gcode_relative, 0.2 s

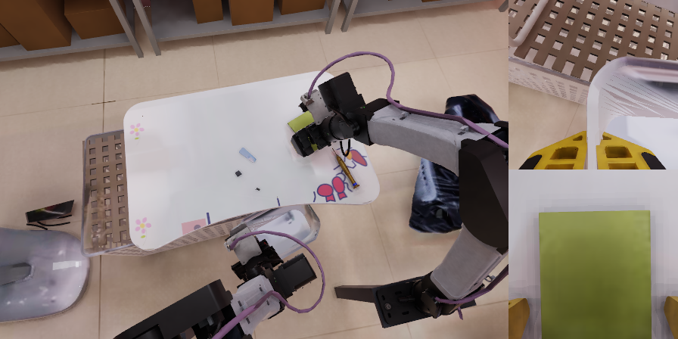R 427 -186 14, 40 15 -90, 37 -93 0, 94. L 200 39 -62, 69 11 -71, 33 -93 17, 2. Camera 100 45 714, 35 -7 -93, -21 -98 0

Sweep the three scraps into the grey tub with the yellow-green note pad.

T1 G91 G1 X0.3 Y-0.5 Z0.3 A-0.2 B-0.1 C-0.1 S94.4
T2 G91 G1 X0.0 Y0.0 Z0.0 A0.0 B0.1 C0.0 S0.0
